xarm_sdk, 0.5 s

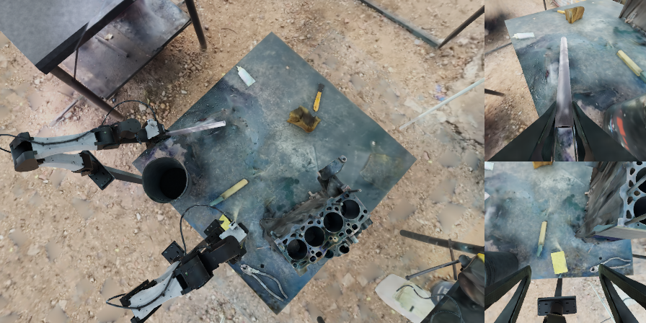R 278 -358 315, 48 -2 -88, -1 -100 1, 98. L 362 126 158, 68 -38 -63, -49 -87 0, 22. Camera 377 -316 1249, 11 11 -99, 70 -72 0
right.set_servo_cartesian([277.9, -358.5, 315.1, 179.1, -28.7, -0.4])
right.set_gripper_position(850)
left.set_servo_cartesian([361.6, 125.6, 158.3, -179.8, -51.2, -29.5])
left.set_gripper_position(191)

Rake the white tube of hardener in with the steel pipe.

right.set_servo_cartesian([277.9, -358.4, 315.4, 179.1, -28.8, -0.4])
left.set_servo_cartesian([447.5, 138.4, 209.9, -179.5, -59.3, -23.5])
left.set_gripper_position(93)
